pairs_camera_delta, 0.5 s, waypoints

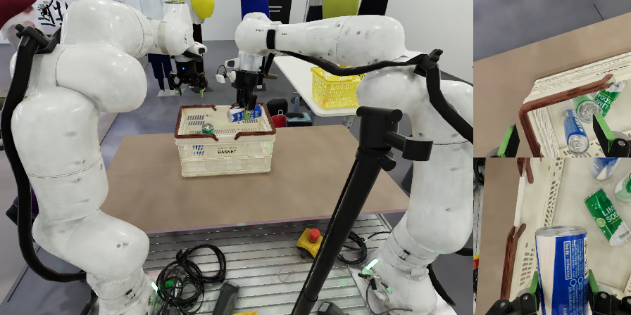R 29 -166 907, -9 91 41, -35 -41 84, 54. L -195 -264 982, 0 66 75, 100 4 -4, 88. Camera 674, 1 -78 -63

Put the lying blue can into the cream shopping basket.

R: position x=+1 y=+110 z=+83 rotation rx=+0.1 ry=-0.1 rz=+0.1 grip=-41 | L: position x=+0 y=+0 z=+0 rotation rx=+0.0 ry=+0.1 rz=+0.0
